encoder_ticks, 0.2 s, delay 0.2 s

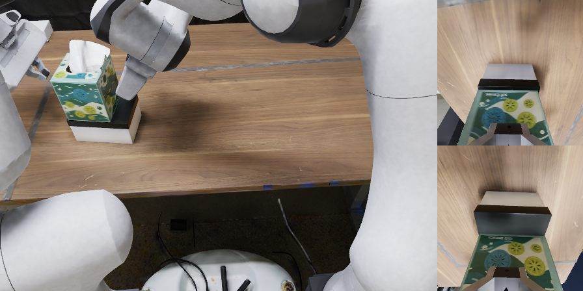R joints 33 30 8 -108 55 156 134, 520 213 171, 7 58 -81, -99 13 0, 0. L joints 16 27 11 -105 -35 105 7, 548 412 182, -9 -59 -81, 99 -14 -1, 0. Camera -192 30 745, 64 -4 -76, -8 -100 -1
2429,2394,2138,819,2678,3822,3572,0,2233,2357,2168,852,1646,3245,2128,0

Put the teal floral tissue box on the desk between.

2430,2394,2136,821,2677,3820,3573,0,2232,2359,2167,852,1646,3249,2127,0
